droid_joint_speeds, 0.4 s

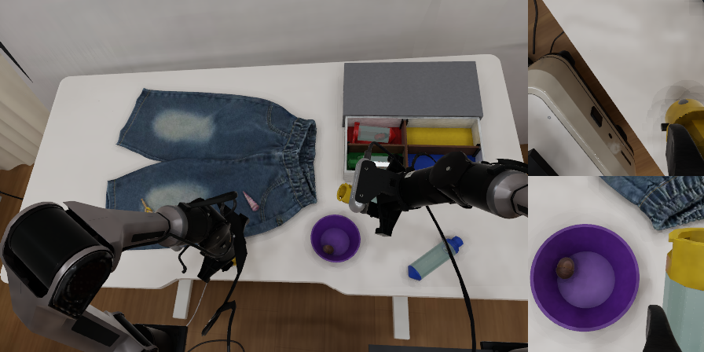R joints 27 98 -45 57 25 -102, 280 -76 137, 20 50 -84, 97 -20 11, 35. L joints -34 100 -31 8 25 -102, 184 194 55, -1 1 -100, 87 -50 -1, 21. Camera 1 1 856, 41 15 -90, 5 -99 -14

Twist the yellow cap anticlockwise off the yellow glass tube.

[0.00, 0.00, 0.00, 0.00, 0.00, 0.00, 1.00, 0.01, 0.11, 0.02, 0.06, -0.13, -0.06, 1.00]
